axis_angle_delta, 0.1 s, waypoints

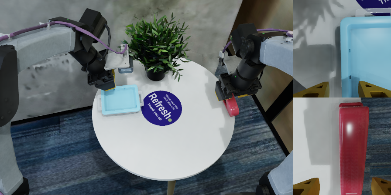R 313 -268 55, 10 2 -99, 20 -98 0, 47. L 361 94 66, 7 -39 -92, -99 -10 -3, 25. Camera -116 3 718, 54 -2 -84, -1 -100 1

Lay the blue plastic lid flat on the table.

right position: 0.6 -0.4 -2.1; rotation: 0.14 -0.97 -0.22 1.3; gripper: 4.6
left position: -0.3 -0.2 -2.0; rotation: -0.43 0.84 0.34 1.6; gripper: 2.4
